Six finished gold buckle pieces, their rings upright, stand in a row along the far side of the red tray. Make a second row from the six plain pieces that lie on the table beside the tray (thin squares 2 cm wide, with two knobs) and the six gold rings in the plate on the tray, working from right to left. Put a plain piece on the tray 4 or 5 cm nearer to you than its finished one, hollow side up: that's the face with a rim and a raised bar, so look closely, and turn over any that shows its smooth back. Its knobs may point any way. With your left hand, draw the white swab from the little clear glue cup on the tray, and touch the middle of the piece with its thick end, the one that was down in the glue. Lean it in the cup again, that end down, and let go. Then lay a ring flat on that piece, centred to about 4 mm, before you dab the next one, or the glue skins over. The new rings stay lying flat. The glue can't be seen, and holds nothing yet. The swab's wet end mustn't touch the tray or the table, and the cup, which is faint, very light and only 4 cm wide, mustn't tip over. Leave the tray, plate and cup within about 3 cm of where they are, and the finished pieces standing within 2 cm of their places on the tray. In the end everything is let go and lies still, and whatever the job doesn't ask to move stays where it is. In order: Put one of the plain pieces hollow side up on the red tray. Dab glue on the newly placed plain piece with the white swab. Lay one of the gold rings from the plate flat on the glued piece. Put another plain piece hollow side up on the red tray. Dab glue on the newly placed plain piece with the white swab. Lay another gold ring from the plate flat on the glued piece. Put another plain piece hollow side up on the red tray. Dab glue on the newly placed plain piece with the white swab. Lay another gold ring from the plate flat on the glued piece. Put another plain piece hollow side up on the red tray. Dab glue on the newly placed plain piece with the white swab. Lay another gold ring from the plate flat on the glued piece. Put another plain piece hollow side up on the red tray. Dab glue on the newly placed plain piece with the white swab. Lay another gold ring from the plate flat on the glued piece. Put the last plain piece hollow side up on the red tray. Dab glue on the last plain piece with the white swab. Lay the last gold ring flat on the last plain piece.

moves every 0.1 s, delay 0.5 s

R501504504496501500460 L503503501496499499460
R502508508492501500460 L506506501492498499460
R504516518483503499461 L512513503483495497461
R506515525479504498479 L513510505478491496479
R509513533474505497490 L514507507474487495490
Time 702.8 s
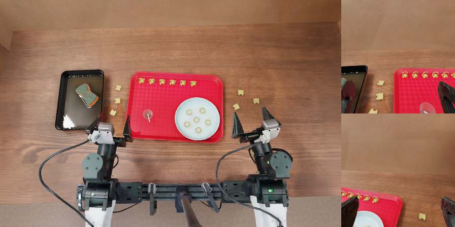C572 R566675311482498598598504518095 L454683309510508599600497491095

R511510538474506497500 L512509509471482494500
R512511541473506496500 L514509511471481493500
R513514542471507495500 L517508513472480491500
R514514545472507495500 L522508513472481490500
R514512548473507495500 L527509514472482489500
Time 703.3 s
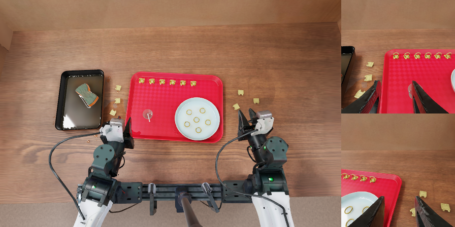C572 R567690317484532593599508514035 L464693309512538592599494489036

R514513549473507495500 L530509514474484488500
R514515550473507495500 L533509512475486487500
R514514549475507495500 L529505510481489488500
R513514548477507496500 L524502509487491490500
R512508541485507497500 L516497507494494493500
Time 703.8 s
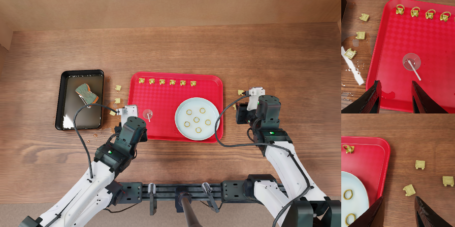C572 R569706330491577563600508504035 L470705310496580560599495512036

R511503534491506497500 L511495507498496495500
R509496523498505497500 L507494507500498496500
R508493519502504498500 L505494507501498497500
R507492513503504498500 L505494507
R507492512503503499500 L504493507
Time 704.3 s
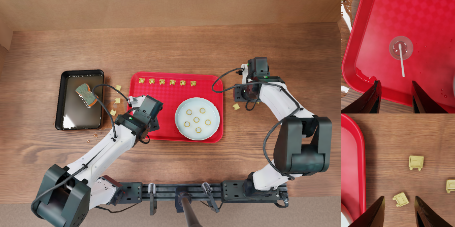C572 R572718344498598521600503497035 L479710312497594535596493526036

R507493512503503499500 L503495505
R506493512503503499500 L502497503
R505494509503503499500
R503497505
R502499503
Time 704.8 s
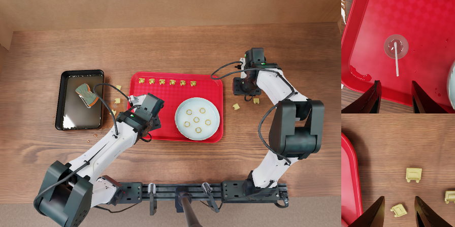C572 R573719347500599517600501495035 L480710313500594534596490528036

R501499502
hold
hold
hold
R502508502499500499500
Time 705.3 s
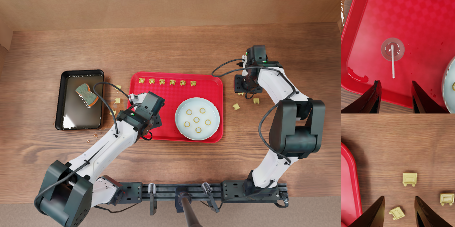C572 R574717349501598519600500492035 L481709314500594535595490528036

R504516502
R507526502496501498500
R508532500495501498500
R507528499495500498500
R505520499497500498500
R503512499
R502509499498499499500
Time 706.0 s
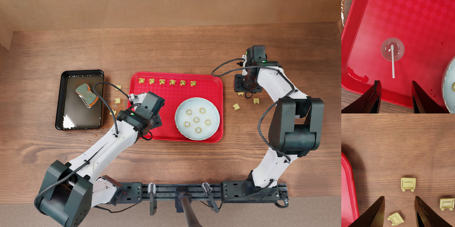C572 R575721351502598519600500491035 L481709314500594535595490528036

R501509497497499499500
R501508496497499500500
R501506497
R500505497
R500504497
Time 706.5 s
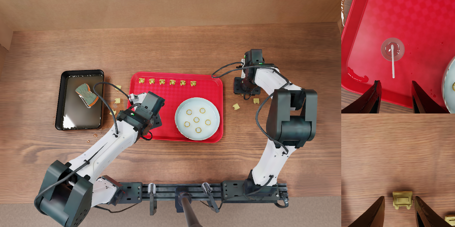C572 R577729351504599515599497490035 L481709314500594535595490528036

R499504497
R499504496
R499504496
R499504496
R499504496
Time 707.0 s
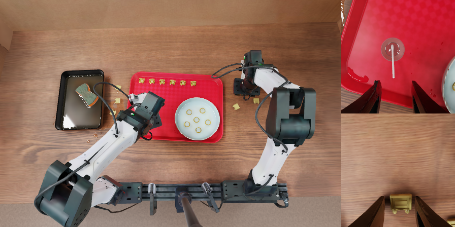C572 R578730351504599513599497490035 L481709314500594535595490528036

R499504496
R499504496
R499504497
R499504496
R499504496
R499504496
R499504496
R499504496
R500504496498500500477
R500504496498500500477
R499504496498500500489
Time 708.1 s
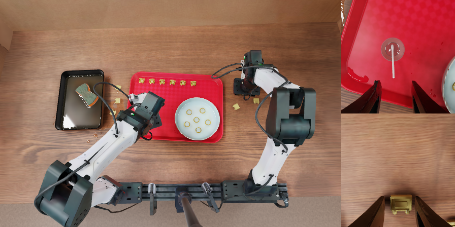C572 R578730351504599514600497491035 L481709314500594535595490528036

R499504496498500500492
R499504496498500500492
R499504496498500501492
R499495499500500501490
R499486502503500500490
R498468500505500500490
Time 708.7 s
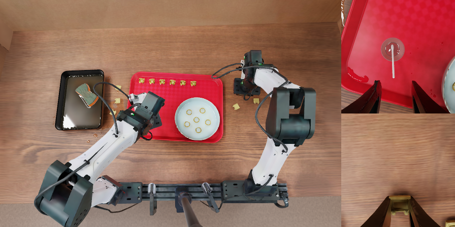C572 R578730351505599514599496491021 L481709314500594535595490528036

R497449497506500500490
R491424499507500501490
R485405508510500502490
R471401518512501502490
R457403522513501502490
R436428517511501502490
R425449513510502502490
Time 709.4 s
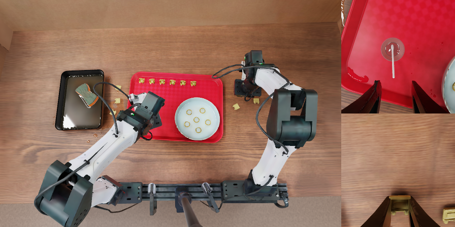C572 R578725346505600508599496491020 L481709314500594535595490528036

R419468508508504502490
R419479507506506502490
R431506506503507501490
R442526505503508502490
R459539506504507502490
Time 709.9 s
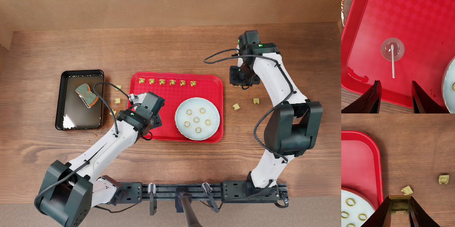C572 R560700349503599512600497495020 L481709314500594535595490528036

R471546501503506501490
R484542496500505500490
R491535495499504499490
R494520498500503499490
R495510500
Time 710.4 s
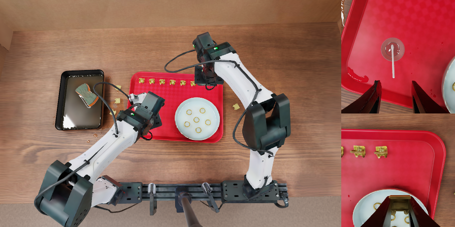C572 R532708351500599515600501495020 L481709314500594535595490528036

R494501500
R494496500
R494493500503501500490
R494493501503501500490
R495493500
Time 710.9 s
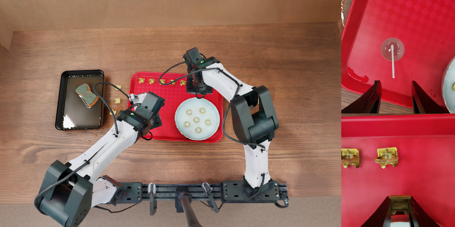C572 R529725350501599512600500491020 L481709314500594535595490528036

R494492501
R495492501
R497492502
R499492503
R500492503
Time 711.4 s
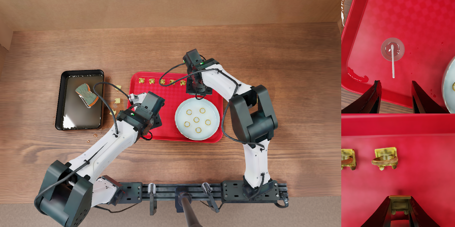C572 R529726349501599512600500491020 L481709314500594535595490528036

R499492503
R499493503
R499493503
R499493502
R499493502
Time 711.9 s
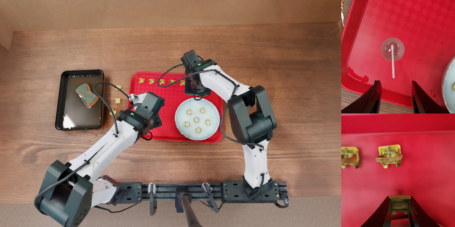C572 R528726349502599513600499490020 L481709314500594535595490528036

R499494502
R499498501
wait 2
R497506503
R495513504500500502490
R494517505
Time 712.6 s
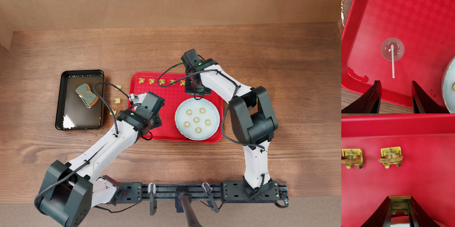C572 R528724349502599514600500490020 L481709314500594535595490528036

R494522503498500502490
R496523499496500501490
R497523496495500500490
R498521496495500500490
R498519496495500500490
R498519496495500500490
R498519497495500500490
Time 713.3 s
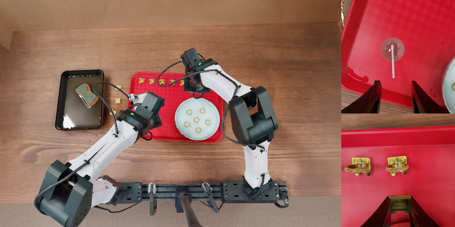C572 R526724352499598519599503490020 L481709314500594535595490528036

R498515497496500500490
R498507499
R498500501
R499499501
hold
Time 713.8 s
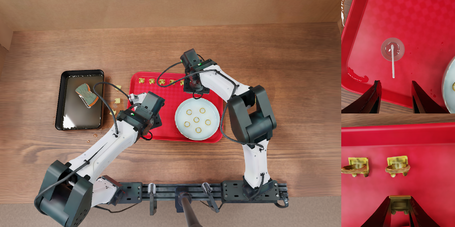C572 R526727351500599515600502490020 L481709314500594535595490528036

hold
hold
R500501500500500500515 L499507501499501502500
R500501500500500500515 L499515503497502503500
R499492502502500501510 L499524504496502506500
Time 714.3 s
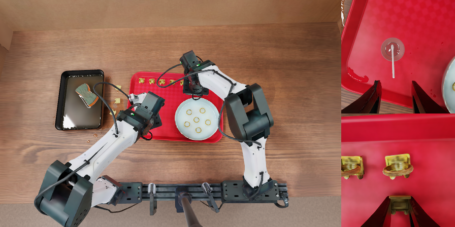C572 R526729351499599514599502490020 L481709314500594535595490528036

R498483504504500502500 L498528506496503507500
R500465501506500502500 L497524505497502507500
R503447498507500502500 L497519504498502506500
R518436482509500498500 L497510504500502504500
R531435470510500495500 L498504503
R547457452509500493500 L498500503
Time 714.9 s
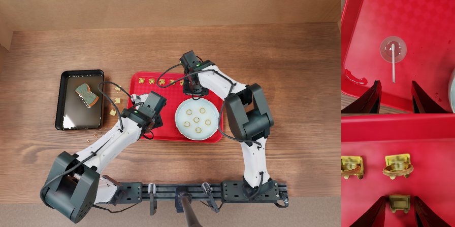C572 R526729351499599514599502490033 L481716314496595530596495528036

R557480443508500493500 L499500502
R560497441507500494500 L499500502
R560502444506500495500 L499500502
R550503458505500496500
R538504469504499496500
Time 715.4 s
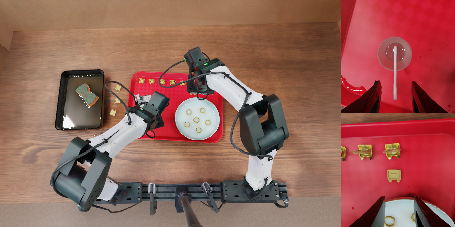C572 R532710343500597522599503490033 L480720315493596528596500526036

R524504482502498496500
R517503488501499496500
R513502493501499497500
R512501494501500497500
R512501494501500497500
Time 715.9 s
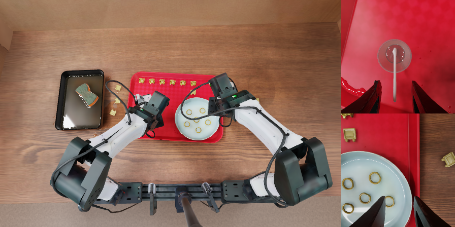C572 R549710324501595530599502489033 L480720316492595529597500525036

R512500494501500497500
R509500496
R506500497
R503501498
hold
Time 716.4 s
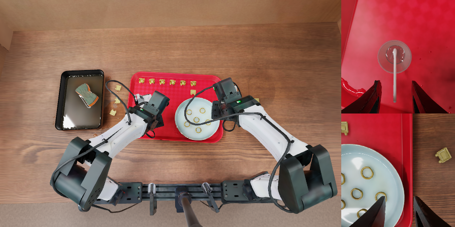C572 R551711322502595530600501490033 L480720316492595529597500525036

hold
hold
L500501499499500500464
L500501499499500500464
L500501499499500500488
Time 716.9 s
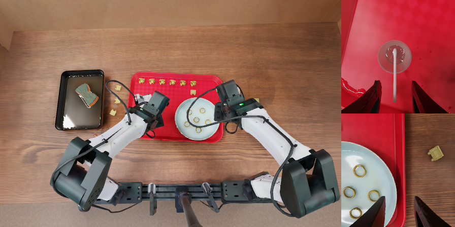C572 R553711321504595531600499491033 L480720316492595529597500525036

hold
hold
hold
L501492502503500498500
L502482504506500497500
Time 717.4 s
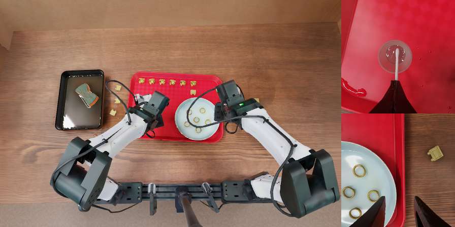C572 R553711321504595531600498491033 L480720316492595529597500525001

L501463502509500495500
L500444499512500493500
L505431505510504496500
L513427513507508499500
L529435528506518502500
L540446533504528504500
L548469535502538505500
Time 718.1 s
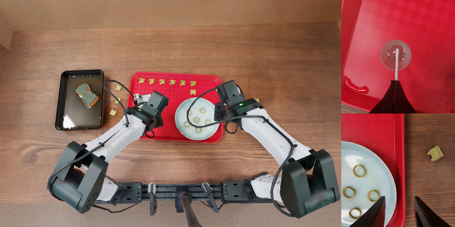C572 R553711321504595531600498491033 L479714314494595532597498525001

L551485534501544503500
L554494532499548501500
L558495533499551499500
L555510531500548498500
L551525526500544498500
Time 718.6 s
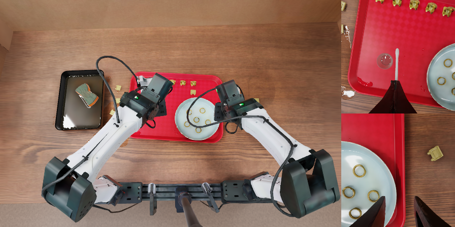C572 R553711321504595531600498491033 L489691324499593536600500504001

L540544518500535498500
L532554513500528498500
L521544506500520498500
L512538498498515500500
L507521495498509499500
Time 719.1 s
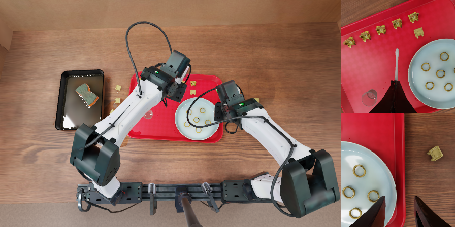C572 R553711321504595531600498491033 L508697339515594530587502450001

L505509495498506499500
L504502495498504498500
L504501496499502498500
L504501496
L503501497
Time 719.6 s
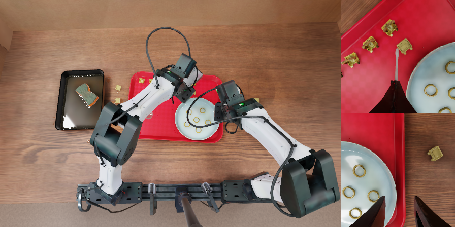C572 R553711321504595531600498491033 L516714344522594526572502431001

L502501497
L501501498
L501501498
hold
hold
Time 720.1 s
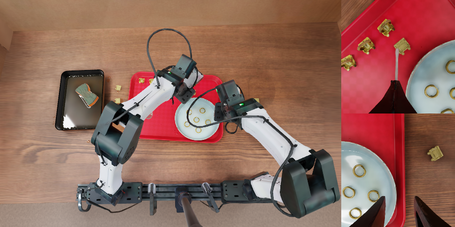C572 R553711321504595531600498491033 L516715343523594525571501429001

hold
hold
L502504501499500500500
L503510502
L504513502499500499500
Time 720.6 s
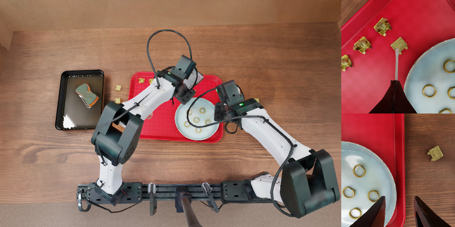C572 R553711321504595531600498491033 L516715343524594524570500429001

L504515502
L503513500497500499500
L502513499497500500500
L502509499
L502505501
L501503501
L501503501
L501503501
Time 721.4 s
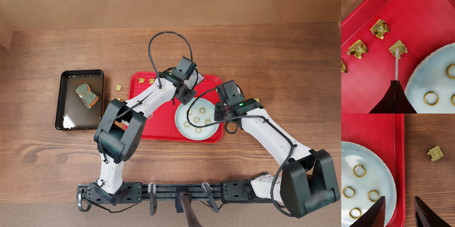C572 R553711321504595531600498491033 L518720343526594523570498429001

L501503501
L501502501
L501502501
L501502501
L501502501
L501502501
L500502501
L500502501
L501493502501500499500
L502484503503500497500
L503464504506500495500
L503445504509500494500
L494427499508500495500
L486411495508500495500
L468417487507500497500
L451433480505500499500
R491503503 L435456472502500502500
R481506506500500502500 L428476463499501504500
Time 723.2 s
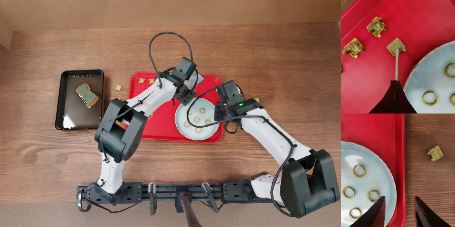C572 R553711321504595531600499491033 L517716341525594521570497428001

R461513513500500504500 L428490459497503506500
R443520518500500505500 L430495458497504506500
R444516519500501505500 L441511465501504506500
R454509518501503505500 L451527470503505505500
R472502513502503504500 L467529478503505505500
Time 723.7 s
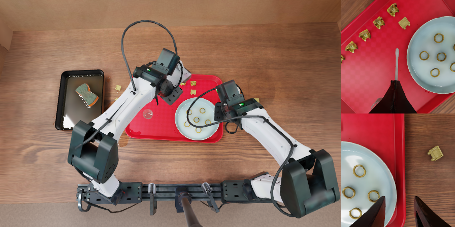C572 R552711321504595532600499490033 L498697332523595520572497431001

R482499510502502503500 L476523484503504505500
R489498508 L487507493505503503500
R489498508 L490497496505502502500
R489498508 L493491498505501502500
R489498508 L494490499505500501500
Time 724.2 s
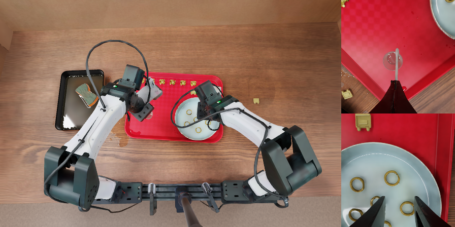C572 R536718325500595530600503491033 L475707318516598514572498430001

R492498505 L494490499505500501500
R495499503 L494490499505500501500
R497500501 L495491500504500501500
R499500501 L496496499
L498500499
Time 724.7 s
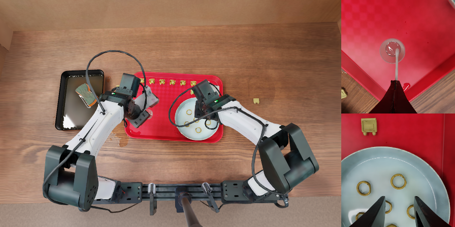C572 R535718326499595531599504490033 L473711317515598514570499428001

hold
hold
hold
R501508502500505499500 L501507501498500500500
R502516504500510499500 L501515502497500501500
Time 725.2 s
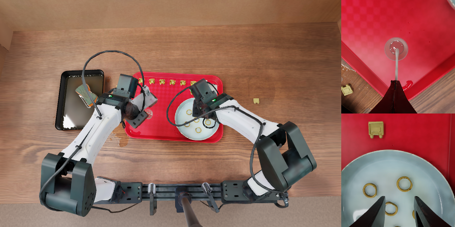C572 R534718327498595531599505490033 L472708317514597518570503428001

R504523505500514498500 L501523503495500501500
R506525504500516497500 L501530502492500502500
R507521503500515497500 L501528500492500502500
R507517502500513497500 L501524501493500501500
R506508502501509498500 L501516501496500501500
R504503502501506498500 L501511500497500501500
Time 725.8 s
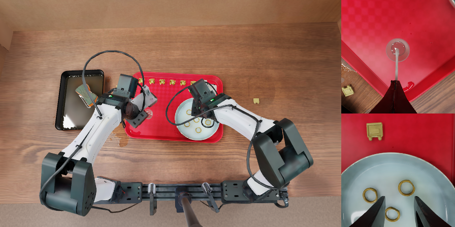C572 R533722328500595531599505484033 L472710318514597518570503428001

R503501501501503498500 L501507500
R503501500 L501506499
R503501499 L501506499
R503501499 L501506499
R503501499 L501506500
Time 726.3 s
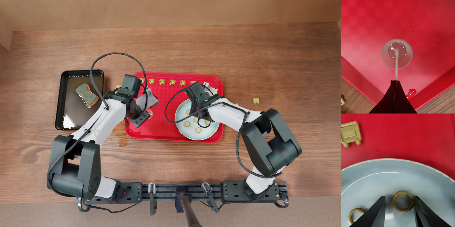C572 R534728329506595530595504471033 L472717318513598512570500428001

R503501499 L501503500
R502501499
R502501499
R501501498
R501501498
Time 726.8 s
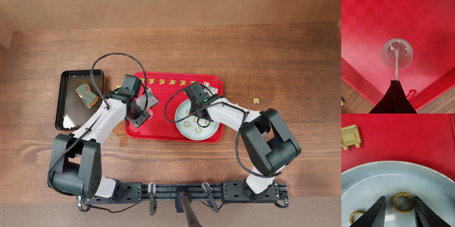C572 R534728330507595531595503469033 L472718318512599510570499428001

R501501498
R501501498
R501501498
R501501498
R501501498
R501501498
R501501498
R501501498
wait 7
R500501499500500500479 L500500501500500499535
R500501499500500500479 L500500501500500500535
R499501499500500501489 L501499501500500499520
R499500499500500501490
R499500499500500501490
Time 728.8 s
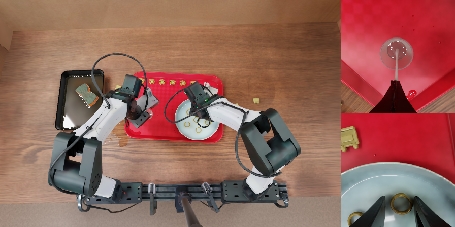C572 R535728330508595531595502469033 L472718318512599510570499428001

hold
R498492502502500502490 L502493501502500499500
R496483505505500503490 L502486504505500498500
R497464504506500504490 L501469501507500496500
R497445505508499504490 L500452499509500495500
